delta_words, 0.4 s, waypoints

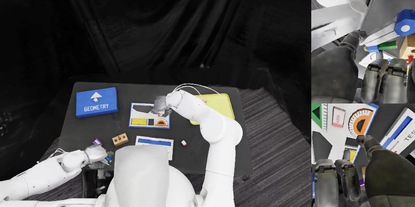R 30 1050 428, 6 100 1, 90 -5 -44, 28, tips -45 -78 198, -43 -114 198, -22 -77 99, -3 -78 93, 16 -85 82. L -269 1044 153, 12 99 -7, 48 1 88, 37, tips -50 70 198, -51 117 198, -28 75 100, -8 77 94, 9 86 86. Camera 1154, 0 90 43, 100 0 0

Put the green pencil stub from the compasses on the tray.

R left 10 up 20 near 23 tipnear 13 cw 15 tipleft 1 close 1m500500500 L up 3 tipaway 0 close 7t500500500r500500500l500500500
